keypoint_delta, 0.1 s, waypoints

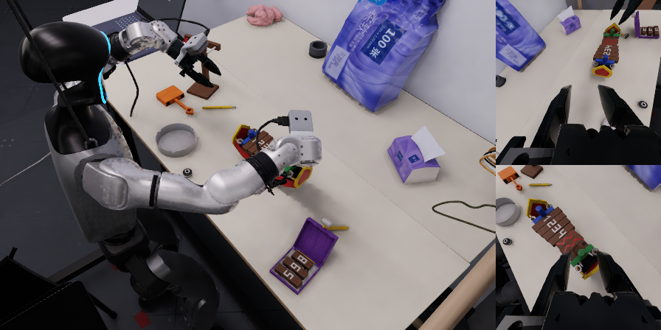R 111 708 668, -4 74 67, 100 1 5, 39. L -90 653 884, 77 59 -25, -41 16 -90, 41. Camera 851, 0 75 66, 100 0 0

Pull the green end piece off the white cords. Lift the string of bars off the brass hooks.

R500499500506501501497501500 L597508455416526461444548433
